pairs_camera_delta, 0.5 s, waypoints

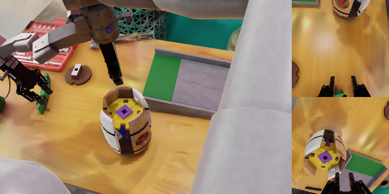R -65 -48 689, 13 53 84, -19 -82 55, 20. L -291 -4 841, 59 66 47, -25 70 -67, 35. Camera 725, -8 -62 -78

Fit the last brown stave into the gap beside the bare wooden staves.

R: position x=-33 y=+25 z=-31 rotation rx=+10.1 ry=-22.7 rz=-48.5 grip=+6 | L: position x=-92 y=+3 z=+12 rotation rx=+20.0 ry=+12.3 rz=+28.6 grip=-1
